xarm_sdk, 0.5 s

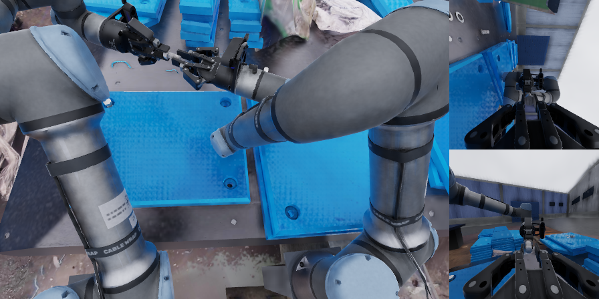R 562 47 242, 47 88 -1, 88 -47 -4, 28. L 583 82 242, -47 -88 2, 4 0 100, 23. Camera 61 6 753, 41 -9 -91, -10 -99 5
right.set_servo_cartesian([561.6, 47.0, 241.8, -111.7, -87.8, -6.3])
right.set_gripper_position(275)
left.set_servo_cartesian([582.9, 82.4, 241.7, 88.8, 2.2, -28.1])
left.set_gripper_position(227)

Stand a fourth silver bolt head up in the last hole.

right.set_servo_cartesian([552.4, -12.2, 233.1, -175.4, -82.3, 59.6])
right.set_gripper_position(276)
left.set_servo_cartesian([563.4, 100.4, 231.0, 96.3, 4.5, -26.1])
left.set_gripper_position(0)
